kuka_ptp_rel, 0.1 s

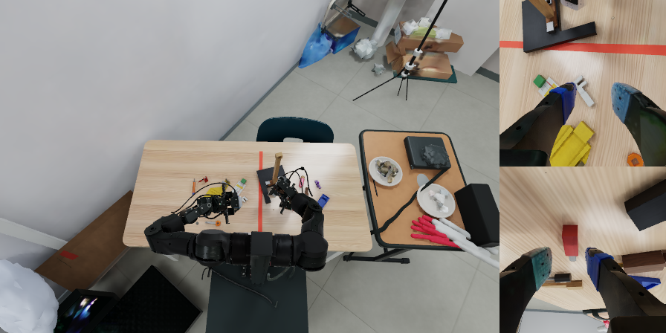R joints 50 11 -76 39 41 31 -77, 294 -158 32, -15 -32 -94, 92 -39 -1, 28. L joints -28 -69 60 111 -24 -25 12, 252 95 173, 35 -63 -70, -93 -16 -32, 30. Camera -160 24 1328, 46 2 -89, 4 -100 0

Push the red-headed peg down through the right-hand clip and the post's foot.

R: PTP_REL {A1 -0.11, A2 -0.10, A3 -0.09, A4 -0.27, A5 -0.12, A6 -0.01, A7 0.24}
R: GRIP(27.9)
L: GRIP(30.9)
